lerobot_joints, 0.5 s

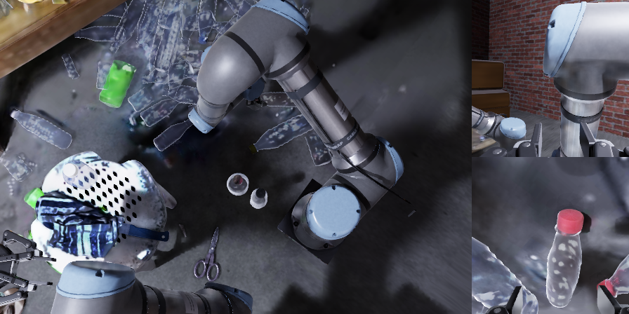R joints -98 -147 -115 -32 72 -43, 366 -500 97, -43 -25 -87, 61 -79 -7, 73. L joints -65 -120 -64 -180 82 177, 372 215 789, -84 -53 8, -53 85 5, 40. Camera 91 15 1844, 12 -17 -98, -80 -60 0
{"right_j1.pos": -98.3, "right_j2.pos": -147.1, "right_j3.pos": -114.7, "right_j4.pos": -32.1, "right_j5.pos": 71.8, "right_j6.pos": -43.5, "right_grip.pos": 84, "left_j1.pos": -65.4, "left_j2.pos": -120.0, "left_j3.pos": -64.3, "left_j4.pos": -180.0, "left_j5.pos": 82.5, "left_j6.pos": 177.5, "left_grip.pos": 45}

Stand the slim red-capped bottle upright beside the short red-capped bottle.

{"right_j1.pos": -98.5, "right_j2.pos": -146.9, "right_j3.pos": -114.6, "right_j4.pos": -31.5, "right_j5.pos": 70.2, "right_j6.pos": -39.3, "right_grip.pos": 83, "left_j1.pos": -65.4, "left_j2.pos": -120.0, "left_j3.pos": -64.3, "left_j4.pos": -180.0, "left_j5.pos": 82.5, "left_j6.pos": 177.5, "left_grip.pos": 46}
